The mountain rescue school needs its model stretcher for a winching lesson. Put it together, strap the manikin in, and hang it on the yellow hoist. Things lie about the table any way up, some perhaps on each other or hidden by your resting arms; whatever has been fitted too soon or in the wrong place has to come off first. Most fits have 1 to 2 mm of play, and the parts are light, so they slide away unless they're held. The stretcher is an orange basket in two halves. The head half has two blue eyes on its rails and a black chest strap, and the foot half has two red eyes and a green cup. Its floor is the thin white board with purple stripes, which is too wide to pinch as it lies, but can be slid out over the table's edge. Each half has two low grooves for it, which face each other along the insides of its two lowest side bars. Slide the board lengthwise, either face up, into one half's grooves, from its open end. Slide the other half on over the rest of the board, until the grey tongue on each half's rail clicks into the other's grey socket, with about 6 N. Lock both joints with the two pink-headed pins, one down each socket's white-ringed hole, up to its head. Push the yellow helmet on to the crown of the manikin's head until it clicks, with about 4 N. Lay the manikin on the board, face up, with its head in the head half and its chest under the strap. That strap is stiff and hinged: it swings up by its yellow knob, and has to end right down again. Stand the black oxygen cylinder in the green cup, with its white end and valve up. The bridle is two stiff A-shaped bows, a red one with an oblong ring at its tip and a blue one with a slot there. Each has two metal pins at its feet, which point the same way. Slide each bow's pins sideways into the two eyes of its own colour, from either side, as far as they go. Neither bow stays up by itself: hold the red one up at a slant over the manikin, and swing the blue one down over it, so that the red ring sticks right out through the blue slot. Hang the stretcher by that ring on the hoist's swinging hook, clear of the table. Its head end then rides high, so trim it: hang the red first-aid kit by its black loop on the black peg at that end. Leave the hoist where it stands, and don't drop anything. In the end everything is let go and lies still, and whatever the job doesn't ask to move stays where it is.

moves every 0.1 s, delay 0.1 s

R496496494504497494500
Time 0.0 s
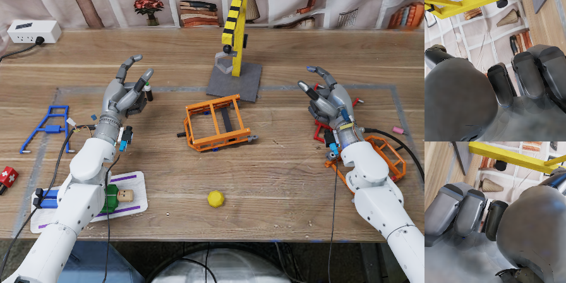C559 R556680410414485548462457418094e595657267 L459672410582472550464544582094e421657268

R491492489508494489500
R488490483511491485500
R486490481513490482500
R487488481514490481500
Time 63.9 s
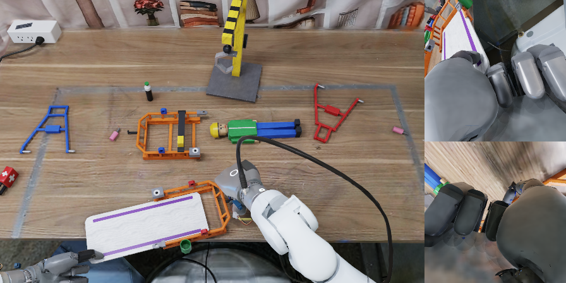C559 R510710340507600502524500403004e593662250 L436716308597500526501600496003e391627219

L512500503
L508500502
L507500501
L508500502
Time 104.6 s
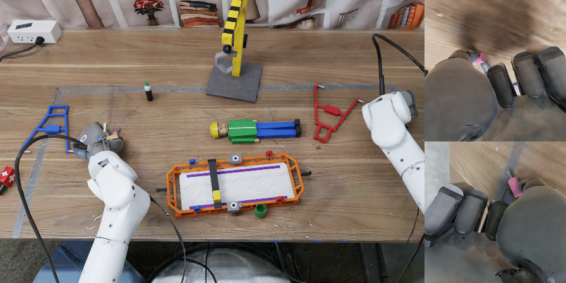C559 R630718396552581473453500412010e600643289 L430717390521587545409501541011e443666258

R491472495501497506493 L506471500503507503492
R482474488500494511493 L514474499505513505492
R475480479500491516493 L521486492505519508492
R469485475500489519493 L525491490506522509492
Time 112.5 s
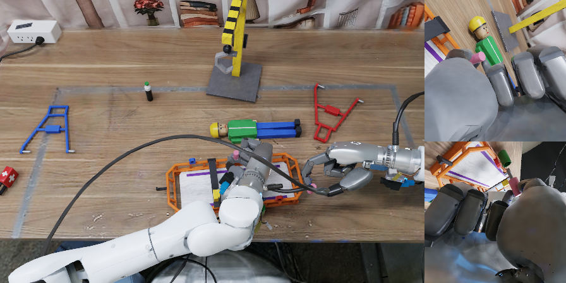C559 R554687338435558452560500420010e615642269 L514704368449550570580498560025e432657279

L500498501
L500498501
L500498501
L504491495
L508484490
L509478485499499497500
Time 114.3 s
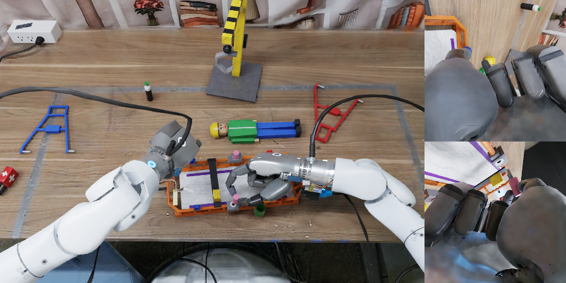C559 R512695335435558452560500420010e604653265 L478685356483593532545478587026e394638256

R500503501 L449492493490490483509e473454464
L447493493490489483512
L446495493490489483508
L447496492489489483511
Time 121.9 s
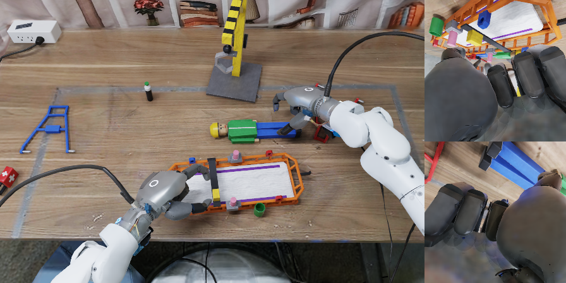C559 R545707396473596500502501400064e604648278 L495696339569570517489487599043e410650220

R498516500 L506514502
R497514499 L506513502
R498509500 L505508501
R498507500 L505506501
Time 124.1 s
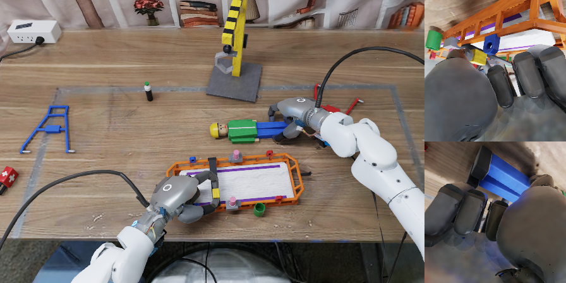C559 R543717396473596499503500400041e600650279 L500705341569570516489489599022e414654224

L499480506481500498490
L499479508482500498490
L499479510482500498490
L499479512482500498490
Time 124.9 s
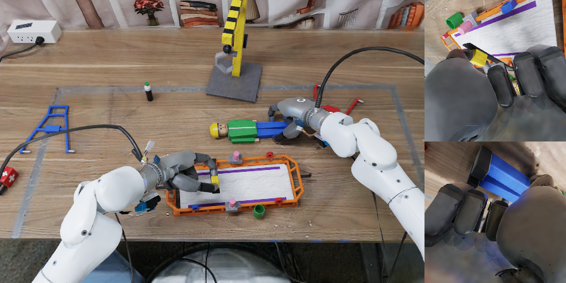C559 R543717396473596499503500400041e600650279 L500693345573564476491544589022e416658245

L499481521482500498490
L499483522482500498490
L499484523482500498490
L499486524483499499490e496476557
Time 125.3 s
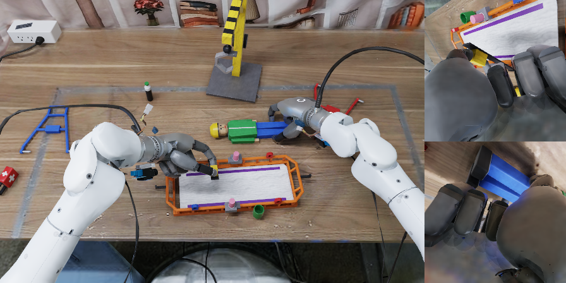C559 R543717396473596499503500400041e600650279 L499687350575552460493567574022e417656266

L499488523484499499490e493472552
L495490521487500500490
L495492519490500500490
L497494513495500500490
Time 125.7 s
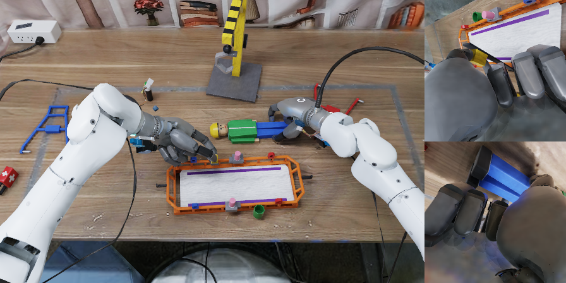C559 R543717396473596499503500400041e600650279 L499684356576540449495582556022e416647283

L499495511496500500490e494482518
L500495509494500499490e492479521
L496496512493499501490
L495496514493499501490
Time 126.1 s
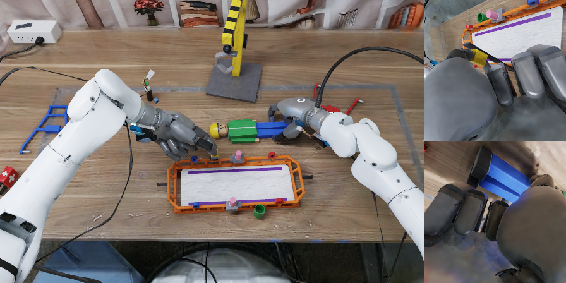C559 R543717396473596499503500400041e600650279 L499683359577534445496588548022e415642290

L498495512493500500490
L499496509497500500490e498486513
L500497505e495490506
L497498503
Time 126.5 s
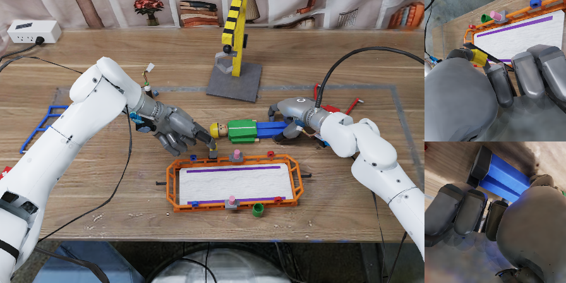C559 R543717396473596499503500400041e600650279 L499682362577529443496591541022e416637296

L498498503
L499498503
L499498502
L499499502
hold
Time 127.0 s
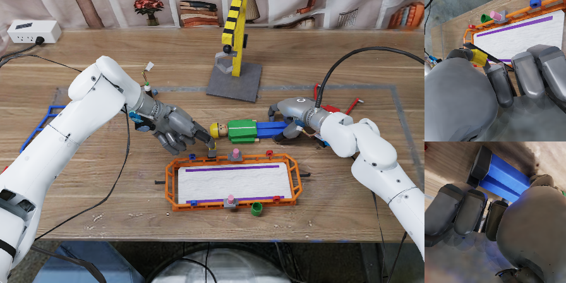C559 R543717396473596499503500400041e600650279 L498682362577530443495591542022e415636296

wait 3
L500499500500500499519
L500499500500500499519
L500500500499500500515
hold
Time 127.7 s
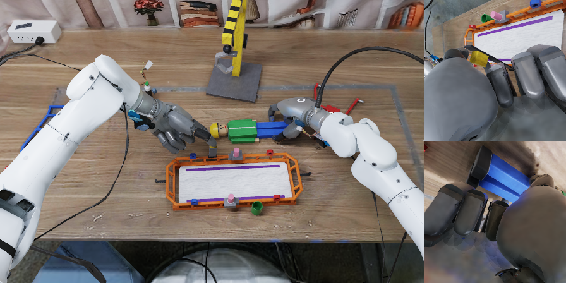C559 R543717396473596499503500400041e600650279 L498681363577530443496591542035e415636296

hold
hold
hold
R505488502500503499490 L492498505
R511476503500505499490 L483494512
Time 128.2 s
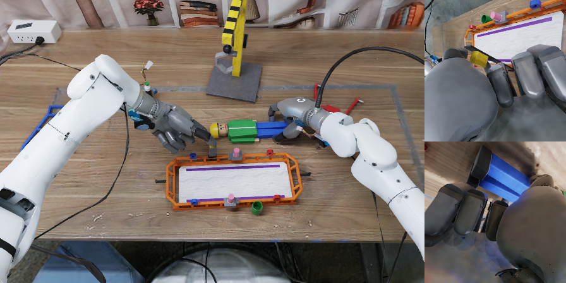C559 R543716396473596499502500400041e601650278 L498681362577529443496591541036e415635297

R516461492501506499490 L472496529
R520455479501507500490 L466499541e498471522
R518458467501503500490 L466503548506499504500e500468524
R516464463 L465505551511500509500
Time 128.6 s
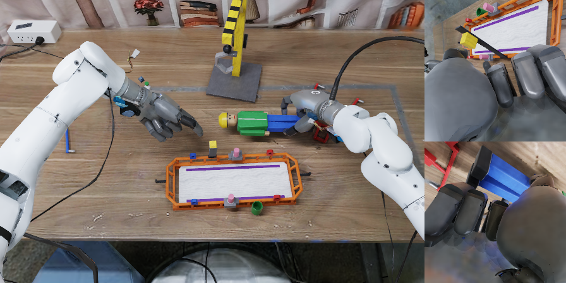C559 R549702391474597501494500400041e607648272 L488681373576530442496591542036e415629302

R510477462501492500490 L471504546517502512500
R505487464501485500490 L477504540520503514500
R504495464500482499490 L479503536521504514500
R505495466500482499490 L477505535521504514500
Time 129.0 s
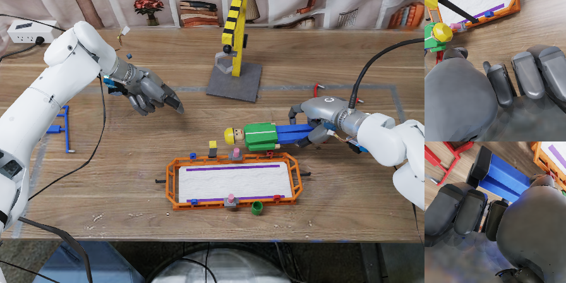C559 R552693376474596498509501400041e616643261 L477684390567555451483576562036e415623307

R499499468500488499490 L477505535521505514500e491492499
R495503470500494499490 L478506534521505515500e492494498
R481510469500504500490 L476505535522504516506
R474516470500512500490e494512469 L478505533521504515506
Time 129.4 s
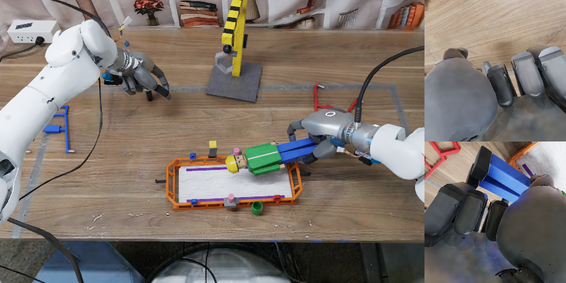C559 R551693365476597496521501402041e621638255 L467687405550581468474549583037e413621306

R464517470499514502490e486519472 L479507532520504514505
R460518471499514502490 L478509532520504514500
R457515480499509503490 L480509527518504513500
R454513485498504503490 L483509523515503511500
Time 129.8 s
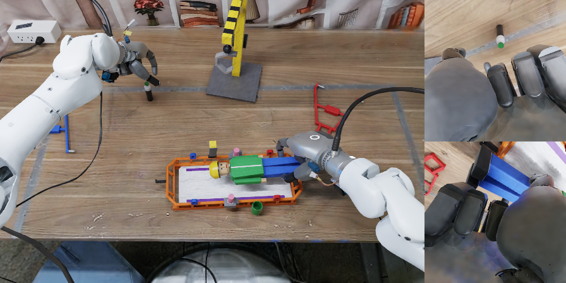C559 R540700356476597501502502400041e616645247 L459688419530595493472516594042e412622305

R461511496499500501490 L487507516510502508500
R464510501500498502490 L491505511507502505500
R476511504500497501490 L497503505504501502500
R485510504 L499502501
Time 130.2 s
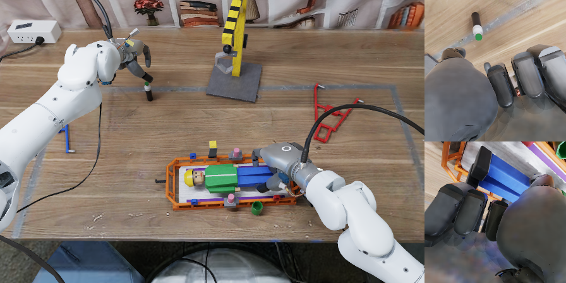C559 R526705353474597500502500400041e608653248 L454690425521598505474500596042e412623304

R494504504
R497501502
R499499502
R499498502
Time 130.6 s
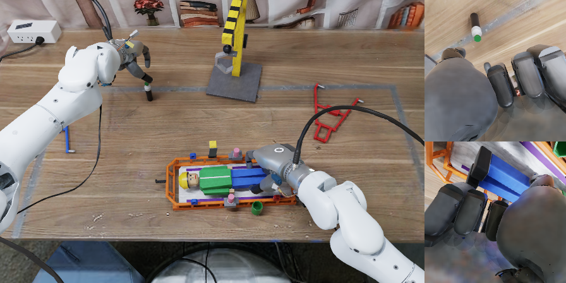C559 R523707354474597499503500400041e606654250 L454691425520598506473500596042e412624304

R499498502
R499498502
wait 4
R501506501501500501490 L495513498500501500495
R501511502501500502490 L491523496500501500495
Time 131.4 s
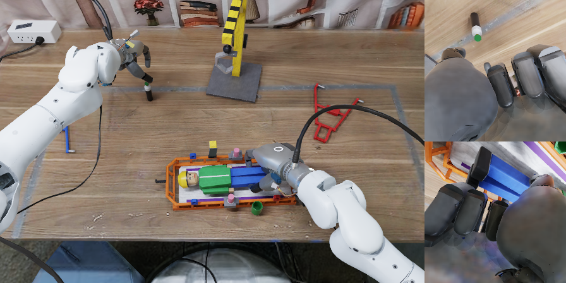C559 R523707355474597500503501400041e606654250 L454691426520598506474499597042e412624304

R502512500 L489525494
R502510499 L492522495
R500508499500500501490 L495518498
R500508498 L497518498
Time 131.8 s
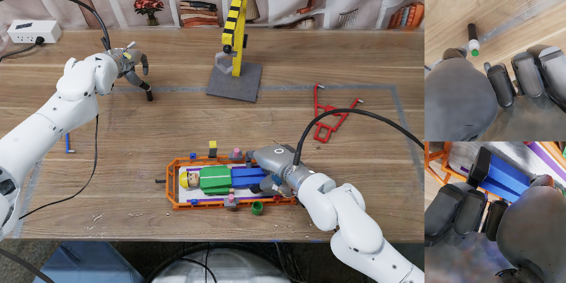C559 R524710355473596501503502400041e605654249 L451698425520598506474499597040e412626302

R500506498 L499513498
R500505498 L500510498
R499504499 L501509499
R499505498 L501510499
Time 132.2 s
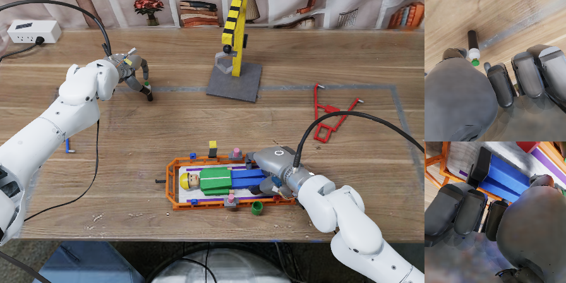C559 R524712355472596501503502400041e605655249 L451703424520598506474499597039e414627303

R499505498 L501510499
R500504499 L501510499
R500504498 L501508500499500501487
R500503498 L502506500499500501487
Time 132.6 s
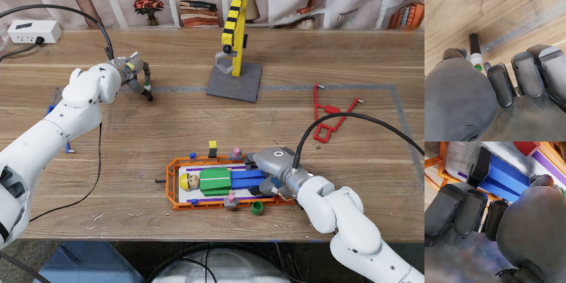C559 R523713355472596501503502400041e605655249 L452706424520598506474499597035e415628303

R500503498 L502502501500500500470
R500502498 L500500501500500500476
R500502498 L498501500500500500488
R500502498 L499501500500500500488
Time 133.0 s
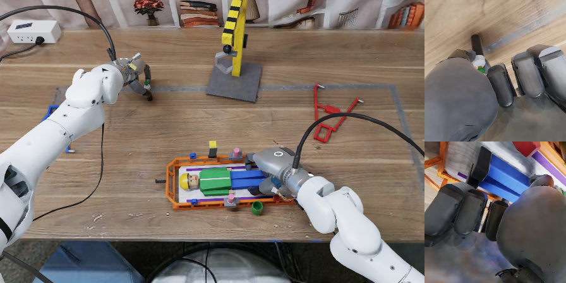C559 R523713355472596501503502400041e605655249 L452707425520598506474499597015e416629303

R500502498 L499500500500500500488
R500502499
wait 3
R500500500500500500514
R500500500500500500514
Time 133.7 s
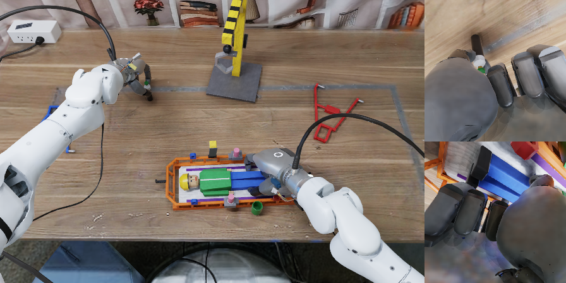C559 R523714355472596501503502400041e605655249 L452707425520598506475499597015e416629303

R500500500500500500514
hold
hold
hold
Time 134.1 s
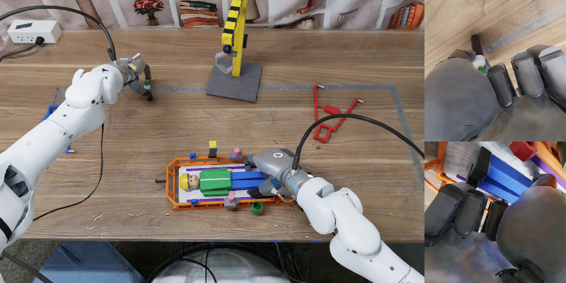C559 R523714355472596501503502400049e605655249 L452707424520598506475499597015e416628303

hold
R501489500 L500488500
R501478500 L500476500
R500468501 L506461489
R500463502 L512453476501502499490
R513465511503495496500 L519453462501504499490
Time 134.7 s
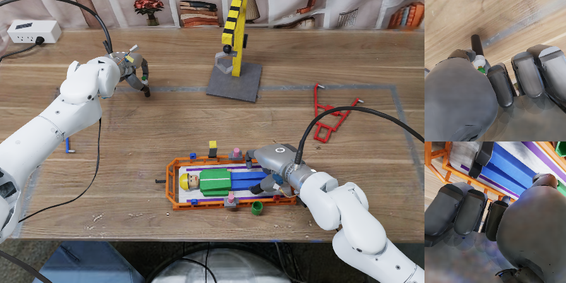C559 R523706354472596500503501400049e607653250 L453697421519598505474500597015e411626301

R527469521506490491500 L521454455500504500490
R544476532508487486500 L523455451500505500490
R550481536509485483500 L523454452501505500490
R554487538510484482500 L523458451501505500490
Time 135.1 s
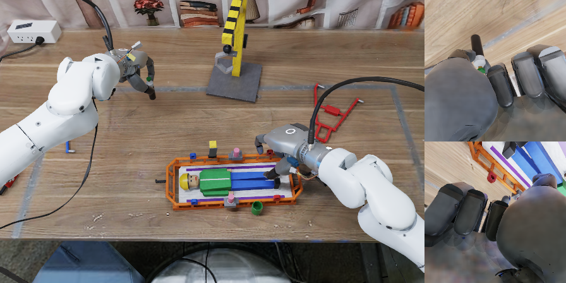C559 R534696361484599503519506402049e615645256 L460679404520598504479501598015e399621293

R552489538509483483500 L526461450501505500490
R553494537508484483500 L529468449500506500490
R553496538509484483500 L532472448500507500490
R552500535509484483488 L535478446500507500490
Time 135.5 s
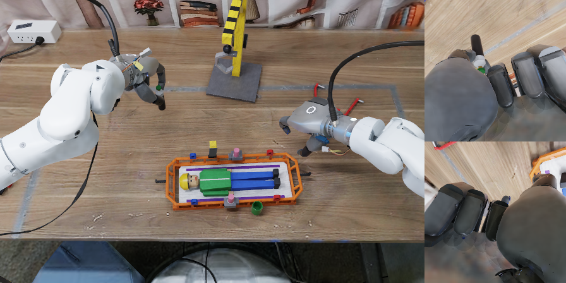C559 R553694375505599514544510411049e623633266 L470665384520598502485501599015e393617287

R551503534508484483488 L538482445501508500490
R550510533507484484490 L542489444500509500490
R548516533507485484500 L543492444500508499490
R541521528506487487500 L547497444500509499490
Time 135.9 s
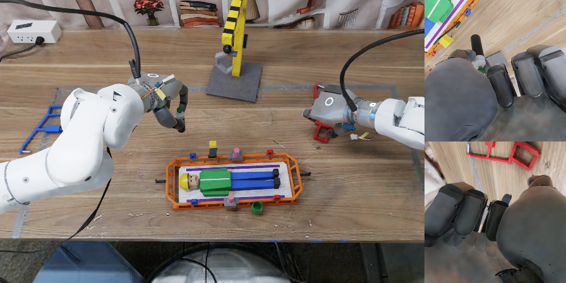C559 R573697388524593530566507425034e623626275 L484659364519598501494500600015e393617287

R531524523505489490500 L549502444499510499490
R522520516503493493500 L551509446498511499490
R514514511501495495500 L552512449499511500490e535525522
R506506506501497498500 L551524461499511500490e537531515
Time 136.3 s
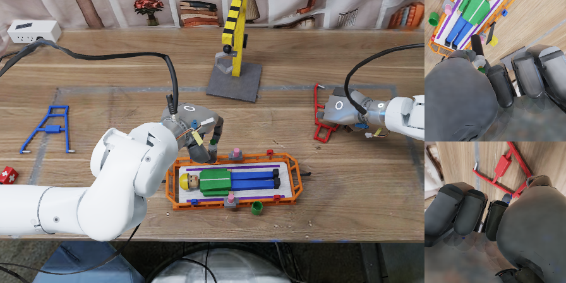C559 R585706396531586539577502436033e621626282 L502660345519598500505499600015e401623294

R502501503 L552536471498510499490
L545548485498508500490
L542554491498508500490
L526556494498504501490
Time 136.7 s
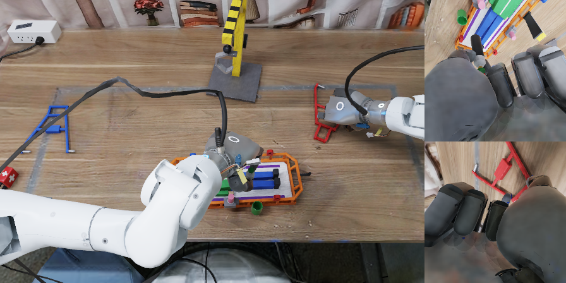C559 R586707397531586540578501437033e620626283 L520674337520598497518499598015e413634296

L514554493e509531474
L506539493e503524475
L502526494
L502510498
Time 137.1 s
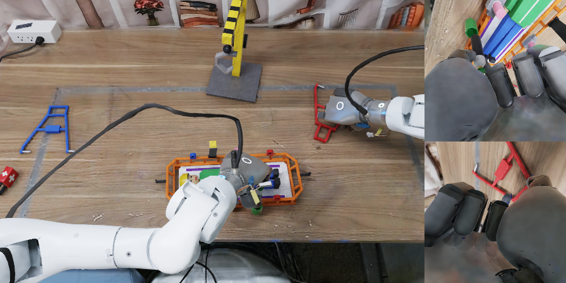C559 R586707397531586540578501437033e620626283 L525691336518598495520501598015e417643290

L501504499
hold
hold
hold
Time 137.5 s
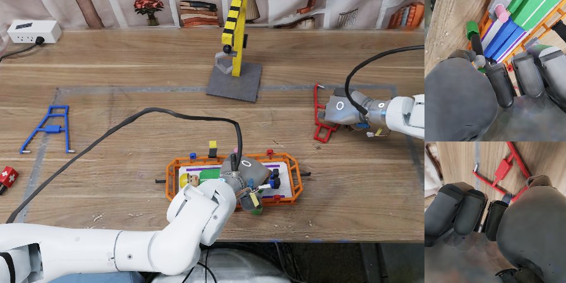C559 R586707397531586541578501437033e620626283 L525693336518598495520501598015e417645288

hold
L502502498501500499490
L503504497
L502507496
L501508498
L501507499e500506492
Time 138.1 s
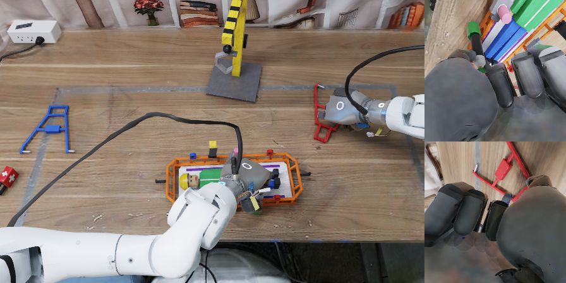C559 R586707397531586541578501437033e620626283 L526695335519598496520500598015e417646287

L501507498e500506491
L501507499
L500507499
L500507499
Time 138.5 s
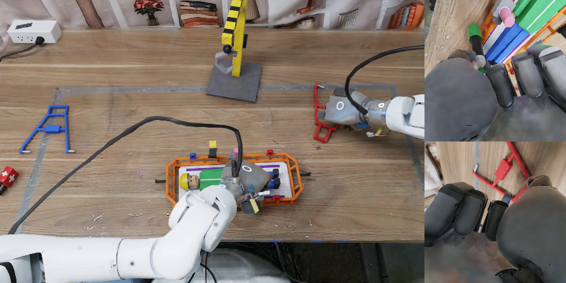C559 R586707397531586541578501437033e620626283 L526698335519598496520500598015e417647285

L500507499
L500507500
L500507500
L500507500
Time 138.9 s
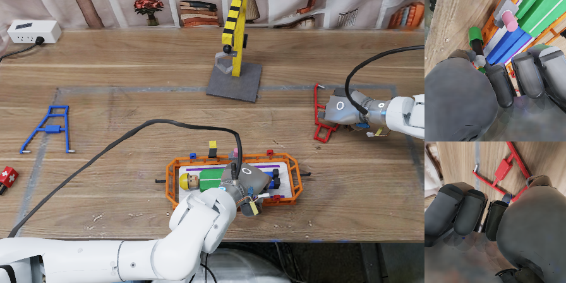C559 R586707397531586541578501437033e620626283 L526700335519598496520500598015e417648283

L500506499
L500507499
L500508499
L500507499
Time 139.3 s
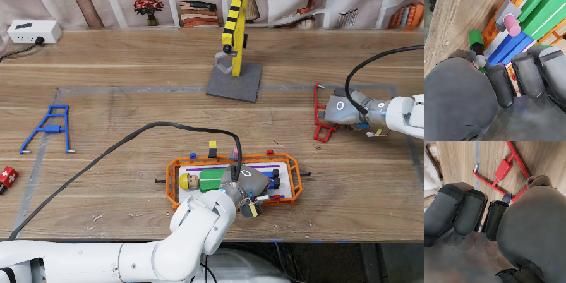C559 R586707397531586541578501437033e620626283 L526703335519598496520500598015e418649283

L500503500
L500503499
L500503499
L499503499
L499503498
L499503498
L499503498
L499503498
L499502499499500500520
L499502499499500500520
